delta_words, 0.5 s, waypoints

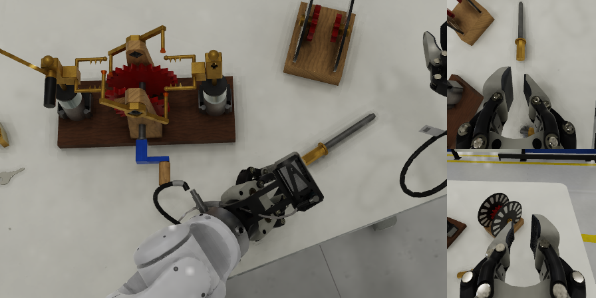R 273 721 390, -42 21 88, 90 0 43, 22. L 87 874 246, 58 51 64, 52 37 -77, 16. Camera 925, 0 95 31, 100 0 0

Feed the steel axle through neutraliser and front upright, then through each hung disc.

R right 0 L right 16 down 9 away 10 cw 1 tipleft 1 close 1
